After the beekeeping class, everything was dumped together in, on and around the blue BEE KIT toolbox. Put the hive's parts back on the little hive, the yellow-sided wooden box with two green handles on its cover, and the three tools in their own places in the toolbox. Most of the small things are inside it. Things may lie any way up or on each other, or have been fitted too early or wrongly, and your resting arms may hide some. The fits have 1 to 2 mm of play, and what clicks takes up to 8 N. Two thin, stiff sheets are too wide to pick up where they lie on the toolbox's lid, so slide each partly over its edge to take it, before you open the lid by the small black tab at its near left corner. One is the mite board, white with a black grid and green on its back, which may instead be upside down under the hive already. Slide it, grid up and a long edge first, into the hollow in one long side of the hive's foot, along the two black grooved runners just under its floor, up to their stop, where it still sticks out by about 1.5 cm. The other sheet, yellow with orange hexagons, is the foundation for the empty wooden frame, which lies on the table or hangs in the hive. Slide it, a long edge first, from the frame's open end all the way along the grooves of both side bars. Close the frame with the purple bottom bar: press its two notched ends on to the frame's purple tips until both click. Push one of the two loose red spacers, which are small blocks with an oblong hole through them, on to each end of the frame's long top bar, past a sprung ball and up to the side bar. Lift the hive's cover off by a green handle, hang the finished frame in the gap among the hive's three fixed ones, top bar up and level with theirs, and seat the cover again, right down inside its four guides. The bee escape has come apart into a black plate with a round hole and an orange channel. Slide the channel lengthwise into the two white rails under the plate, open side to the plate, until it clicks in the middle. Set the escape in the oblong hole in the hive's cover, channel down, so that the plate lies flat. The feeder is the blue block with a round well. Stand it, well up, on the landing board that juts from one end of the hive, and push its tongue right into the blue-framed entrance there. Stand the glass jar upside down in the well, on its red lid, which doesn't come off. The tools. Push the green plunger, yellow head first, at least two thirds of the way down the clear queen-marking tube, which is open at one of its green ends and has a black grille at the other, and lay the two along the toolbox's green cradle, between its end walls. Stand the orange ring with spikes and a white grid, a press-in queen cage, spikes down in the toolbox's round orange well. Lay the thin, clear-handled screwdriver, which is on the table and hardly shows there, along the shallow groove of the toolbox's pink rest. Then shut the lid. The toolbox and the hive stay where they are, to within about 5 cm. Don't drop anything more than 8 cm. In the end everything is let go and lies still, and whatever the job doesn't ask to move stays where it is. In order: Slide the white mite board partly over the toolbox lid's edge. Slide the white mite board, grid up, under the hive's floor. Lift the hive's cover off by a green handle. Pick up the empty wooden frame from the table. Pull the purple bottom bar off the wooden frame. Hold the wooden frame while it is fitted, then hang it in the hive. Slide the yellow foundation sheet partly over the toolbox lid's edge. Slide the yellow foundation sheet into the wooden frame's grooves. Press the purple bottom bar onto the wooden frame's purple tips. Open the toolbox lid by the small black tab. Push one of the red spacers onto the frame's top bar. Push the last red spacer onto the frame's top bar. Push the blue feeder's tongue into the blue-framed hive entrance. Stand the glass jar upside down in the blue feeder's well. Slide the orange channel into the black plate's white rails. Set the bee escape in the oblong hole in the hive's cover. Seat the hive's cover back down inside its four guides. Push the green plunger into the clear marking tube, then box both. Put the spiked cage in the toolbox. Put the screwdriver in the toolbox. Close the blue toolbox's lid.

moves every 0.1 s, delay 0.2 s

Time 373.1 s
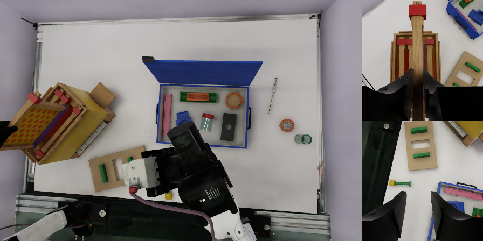C582 R465646231417553483483504598038 L379631261556554563575501434014

L502506501
L502505501
L501505502503500501490
L502506502
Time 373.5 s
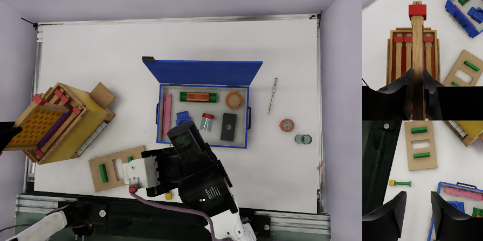C582 R465646231417553483483504598038 L379634261556554562575499434014

L502503502
L502501502
L501499502
hold
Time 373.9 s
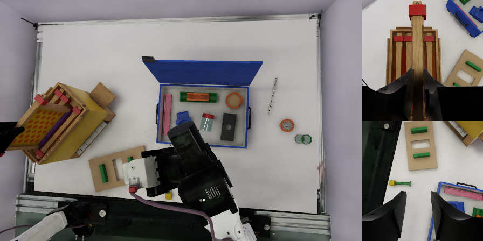C582 R465646231417553483483504598038 L379636261556554563575500434014

hold
L502500500
hold
hold
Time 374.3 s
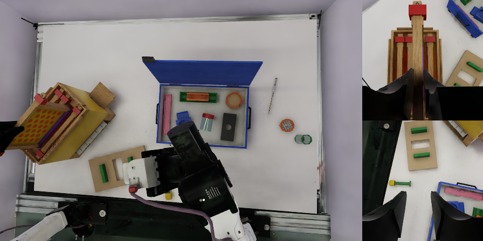C582 R465646231417553483483504598038 L379636261556554563575500434014

hold
hold
hold
hold
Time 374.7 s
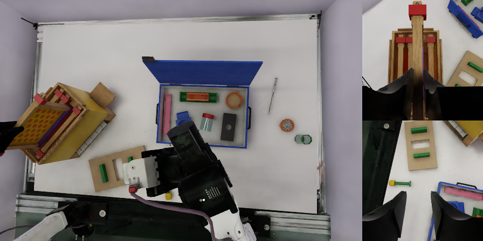C582 R465646231417553483483504598038 L379636261555553564575502434014

hold
L501502500
L501503500
L501505500
L501505500
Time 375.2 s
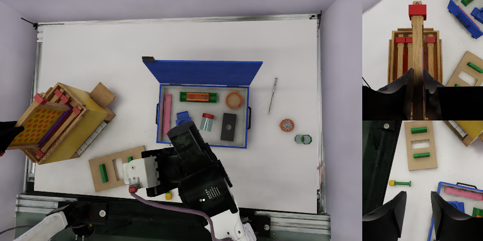C582 R465646231417553483483504598038 L379636261556553564575501434014

L501504500
L500504500
L500505501
L500506501
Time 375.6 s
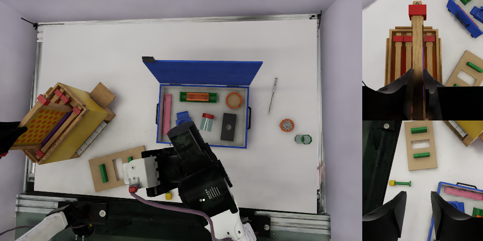C582 R465646231417553483483504598038 L379638261556553563575500434014

L499504501
hold
L499498501
L499498501
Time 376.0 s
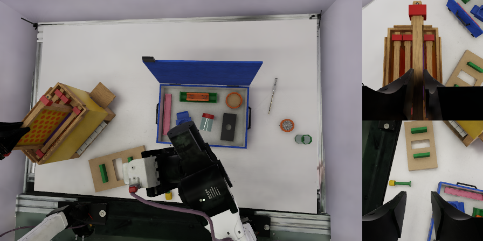C582 R465646231417553483483504598038 L380640261556553563575500434014

hold
hold
hold
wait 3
L500503500
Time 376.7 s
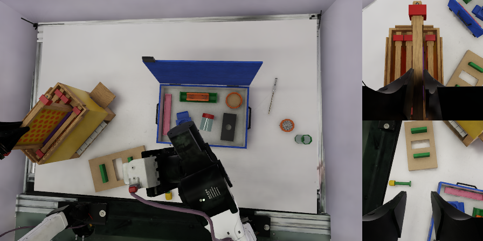C582 R465646231417553483483504598038 L379640261555553564575501434014

L500508500
L500515500
L500522500
L499526502
L499528503
L499528504
